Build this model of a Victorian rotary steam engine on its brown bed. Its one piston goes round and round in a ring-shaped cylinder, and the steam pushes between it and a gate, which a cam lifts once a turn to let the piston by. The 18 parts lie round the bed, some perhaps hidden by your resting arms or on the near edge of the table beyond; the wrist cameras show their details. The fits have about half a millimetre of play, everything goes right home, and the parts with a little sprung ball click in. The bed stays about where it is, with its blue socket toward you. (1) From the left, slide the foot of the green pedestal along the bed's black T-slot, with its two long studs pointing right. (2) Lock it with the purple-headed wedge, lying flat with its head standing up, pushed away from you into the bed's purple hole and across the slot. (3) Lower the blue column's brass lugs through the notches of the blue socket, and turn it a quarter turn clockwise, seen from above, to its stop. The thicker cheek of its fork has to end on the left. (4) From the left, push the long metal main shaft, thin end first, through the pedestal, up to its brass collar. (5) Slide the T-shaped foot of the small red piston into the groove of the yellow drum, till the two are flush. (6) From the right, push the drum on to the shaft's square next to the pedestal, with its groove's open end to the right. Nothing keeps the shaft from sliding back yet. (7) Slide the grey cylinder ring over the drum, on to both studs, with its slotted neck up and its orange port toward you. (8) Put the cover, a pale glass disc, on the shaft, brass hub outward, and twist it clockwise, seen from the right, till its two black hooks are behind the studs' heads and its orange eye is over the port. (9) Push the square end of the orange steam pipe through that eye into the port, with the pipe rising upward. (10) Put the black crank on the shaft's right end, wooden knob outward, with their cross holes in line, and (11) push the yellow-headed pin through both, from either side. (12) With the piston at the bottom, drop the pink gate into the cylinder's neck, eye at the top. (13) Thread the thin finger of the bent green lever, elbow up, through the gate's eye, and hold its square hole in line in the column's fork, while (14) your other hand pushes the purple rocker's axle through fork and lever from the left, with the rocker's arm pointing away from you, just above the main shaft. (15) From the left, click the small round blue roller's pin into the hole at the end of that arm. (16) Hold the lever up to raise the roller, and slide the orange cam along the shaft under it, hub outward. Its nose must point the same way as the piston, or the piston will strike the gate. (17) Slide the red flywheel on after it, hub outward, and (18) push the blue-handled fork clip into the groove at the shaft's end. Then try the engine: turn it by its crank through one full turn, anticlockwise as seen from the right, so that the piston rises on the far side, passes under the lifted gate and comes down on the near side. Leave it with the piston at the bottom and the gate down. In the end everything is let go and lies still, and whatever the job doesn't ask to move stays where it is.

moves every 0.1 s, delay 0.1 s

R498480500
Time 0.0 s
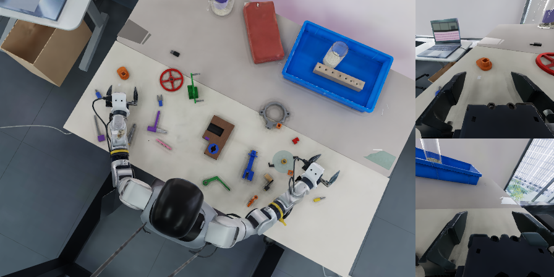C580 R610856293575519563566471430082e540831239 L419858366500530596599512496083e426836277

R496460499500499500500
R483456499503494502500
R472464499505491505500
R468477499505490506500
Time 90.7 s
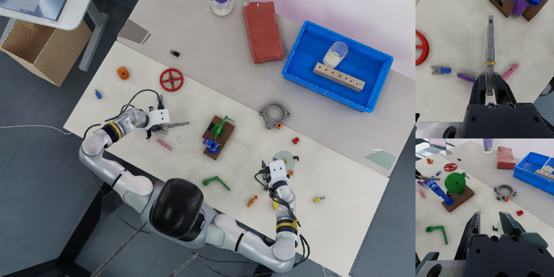C580 R550832292479557579597500526033e551780220 L460855327546589498508494401012e414792296

L526488521505524498490
L526488521504524498490
L526489520504523498490
L524489520504522498490
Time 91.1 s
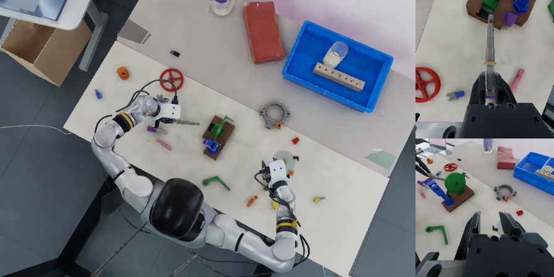C580 R550832292479557579597500526033e551780220 L469854331546588488482495402012e422796303

L521489519504520498490
L517489516504516498490
L514490512503511498490
L513490509503508498490
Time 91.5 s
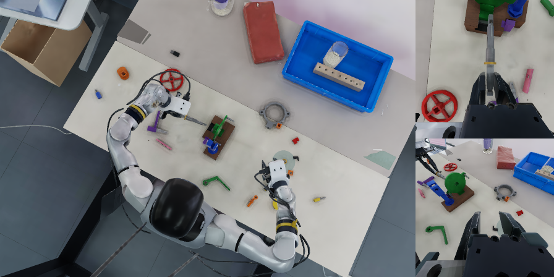C580 R550832292479557579597500526033e551780220 L476853336543588478460497408012e432800308

L515490506503507497490
L513490506503506497490
L513490505502505498490
L513489506502505498490
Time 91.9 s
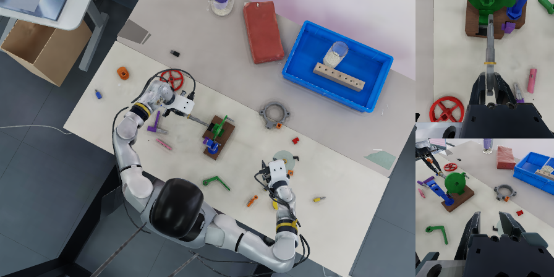C580 R550832292479557579597500526033e551780220 L479853336542587476454497411012e436801309

L512489505503505498490
L510490505503504498490
L508491504503503498490
L507491504502502498490
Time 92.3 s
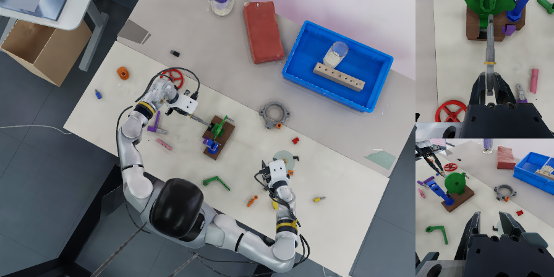C580 R550832292479557579597500526033e551780220 L482853337540588474450497413012e440801310

L505490504502501497490
L506490504502501497490
L506490504502501497490
L506490504502501497490
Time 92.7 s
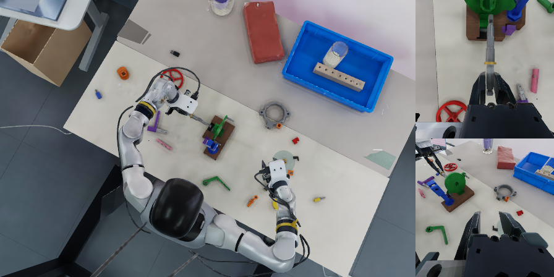C580 R550832292479557579597500526033e551780220 L482852337540588474450498414012e440802310

L505492503
L504495501
L502497500
L502498500
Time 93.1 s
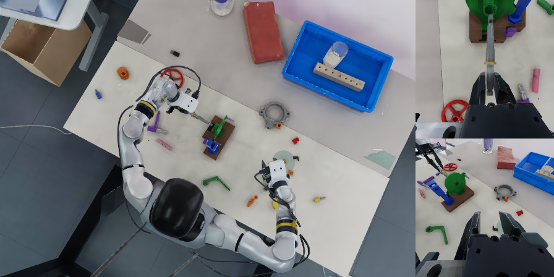C580 R550832292479557579597500526033e551780220 L483851338542587475449500414012e441801310

hold
hold
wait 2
L500500500501500501490
L500501501503501502490
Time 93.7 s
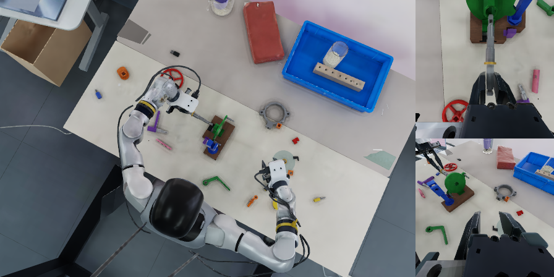C580 R550832293479557579597500526033e551780220 L483850338542587475449500414012e441801310

L500501501503501502490
L498502501
L498502500
L500502499
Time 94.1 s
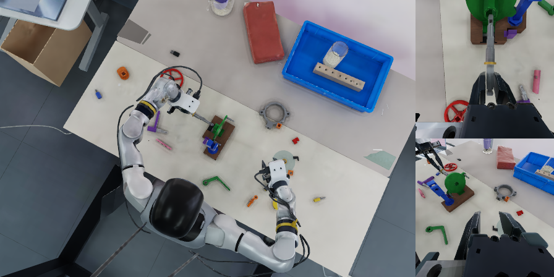C580 R550832293479557579597500526033e551780220 L484850338542588477449501414012e440800310

L502502498
L502502499
L502501498
L502501498
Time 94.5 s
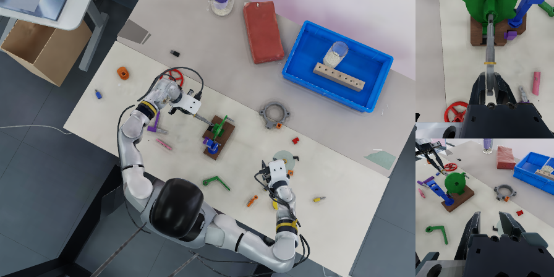C580 R550832292479557579597500526033e551780220 L485850337541588477449501414012e440800310

L503501497
L502502498
L502501499
L503501498
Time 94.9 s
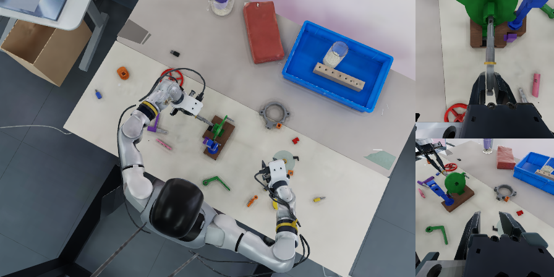C580 R550832292479557579597500526033e551780220 L486850336541588477449501414012e440800310

L504501498
L504501497
L504501497
L504501497
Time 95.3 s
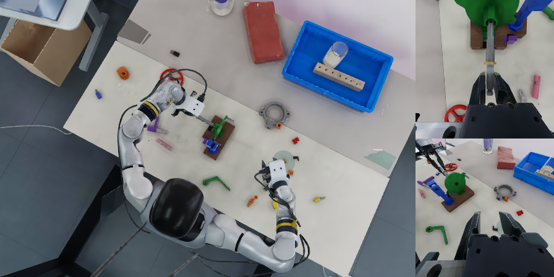C580 R550832293479557579597500526033e551780220 L488850336541589477449501414012e441799310

L504501497
L505501497
L503501498
L502501499
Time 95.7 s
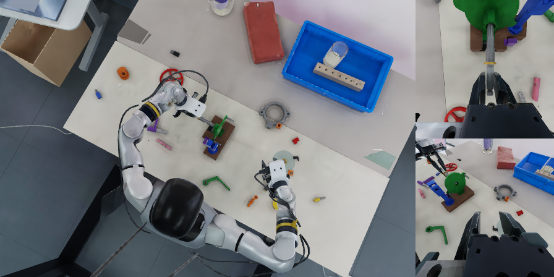C580 R550832293479557579597500526033e551780220 L489850335541589477449501414012e441799310

hold
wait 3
L502500498
L505500497
L506500496
